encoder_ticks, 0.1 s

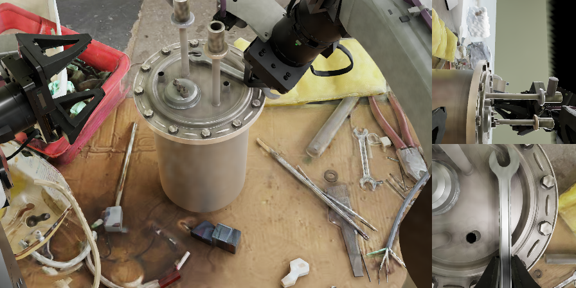R joints 13 95 97 -70 -19 -37, 351 -52 256, 28 40 -87, 81 -59 -1, 9. L joints 22 85 39 44 77 -90, 362 157 268, 57 -82 0, 3 1 100, 89. Camera -133 22 784, 58 -3 -81, -5 -100 0
2198,3127,3150,1256,1832,1630,9,2294,3011,2496,2550,2919,1020,89

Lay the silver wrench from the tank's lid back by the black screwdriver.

2196,3127,3152,1258,1832,1628,0,2294,3011,2496,2550,2919,1020,90
